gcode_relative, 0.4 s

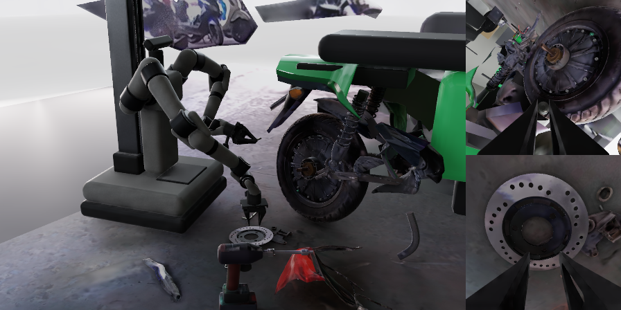R 439 -91 74, 3 -1 -100, 89 46 2, 38. L 362 129 342, 96 -5 -27, -15 73 -67, 15. Camera 927 -1647 956, -33 88 -34, 94 35 0

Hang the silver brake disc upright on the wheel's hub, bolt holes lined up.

T1 G91 G1 X-3.9 Y-0.2 Z-9.3 A-0.9 B-1.5 C3.6 S38.0
T2 G91 G1 X-0.2 Y-0.1 Z-0.1 A0.0 B0.0 C0.0 S10.3
